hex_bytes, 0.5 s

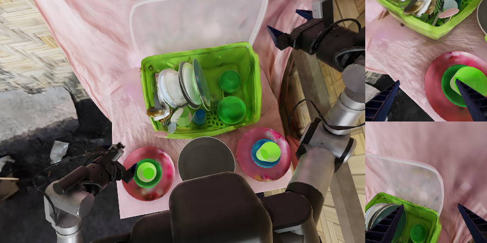R 293 598 457, -47 39 79, 86 0 51, 103. L -217 910 100, 38 75 54, 77 7 -64, 103. Camera 1076, 0 97 25, 100 0 0

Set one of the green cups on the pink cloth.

8D289771A8207B67F80007419D376B603766A1B000
